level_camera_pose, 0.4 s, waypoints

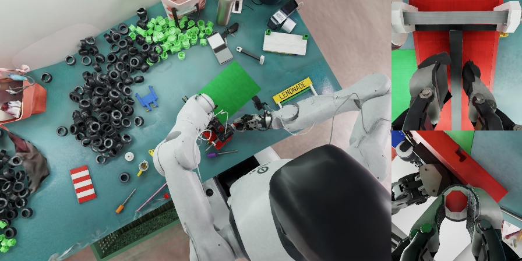R 190 1197 85, -85 52 -3, 46 71 -54, 24. L 78 1213 59, 27 92 -30, -74 0 -67, 13. Camera 1265, 0 100 4, 100 0 0
R548799271415552497546571446024 L520803265527592470426500433013

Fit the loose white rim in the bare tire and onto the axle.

R547799271415552497546571446035 L520803265527592471426500433026
